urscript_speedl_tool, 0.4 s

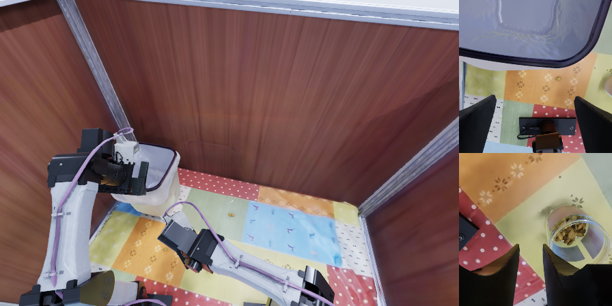R -108 719 192, -32 88 35, 77 2 64, 25. L -303 559 339, 5 87 49, 100 0 -9, 87. Camera 871, 2 74 67, 100 -3 0

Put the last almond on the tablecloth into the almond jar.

speedl(in_tool([0.082, -0.084, 0.154, 0.59, 0.28, -0.94]), a=5) # right
rq_move(179) # right
speedl(in_tool([0.000, 0.000, 0.000, 0.00, 0.00, 0.00]), a=5) # left
rq_move(0) # left
